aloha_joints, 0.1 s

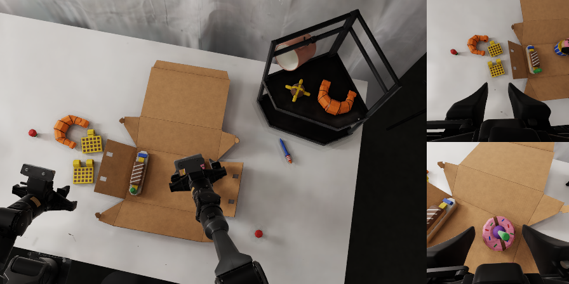R joints 38 104 -54 -65 4 69, 375 -52 57, 57 31 -76, 49 -87 1, 96. L joints -1 52 -35 -5 46 6, 223 281 162, 50 -3 -86, -7 -100 0, 43. Camera 122 -165 1272, 27 6 -96, 21 -98 0
[-0.023, 0.906, -0.608, -0.093, 0.805, 0.104, 0.43, 0.662, 1.817, -0.939, -1.134, 0.070, 1.202, 0.97]

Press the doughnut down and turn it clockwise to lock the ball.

[-0.023, 0.906, -0.608, -0.093, 0.805, 0.104, 0.43, 0.662, 1.829, -0.939, -1.124, 0.073, 1.192, 0.98]
